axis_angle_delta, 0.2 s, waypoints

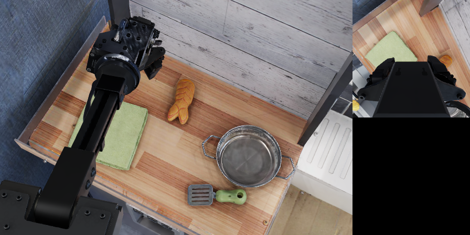R 328 127 108, 4 16 -99, 86 -50 -4, 50. Camera 74 -89 769, 33 18 -93, 48 -87 0

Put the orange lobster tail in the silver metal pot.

position: 2.7 -3.5 -2.0; rotation: -0.22 0.19 -0.96 20.0
